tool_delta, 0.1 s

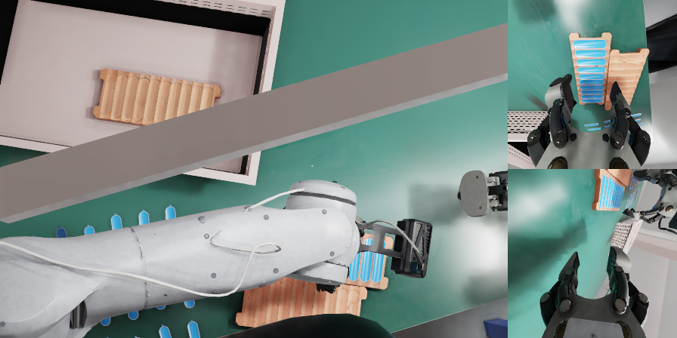R 293 1109 137, -81 59 -5, -59 -81 -4, 52. L 112 1121 60, 19 98 -4, -16 -1 -99, 63. Camera 1186, 0 99 16, 100 0 0

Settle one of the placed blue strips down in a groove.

R500500500500500500501 L499497489501502500499
